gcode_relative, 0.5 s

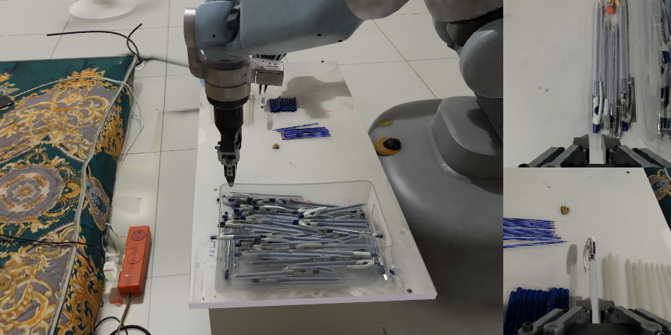R 436 -85 39, 9 70 -71, 98 5 17, 8. L 475 244 38, 0 0 -100, -2 100 0, 13. Camera 384 906 609, 6 -77 -63, -100 -7 -1

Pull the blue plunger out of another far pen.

T1 G91 G1 X0.0 Y0.0 Z0.0 A0.0 B0.0 C0.0 S2.0
T2 G91 G1 X-0.5 Y0.2 Z-1.1 A0.1 B-0.1 C0.0 S13.1
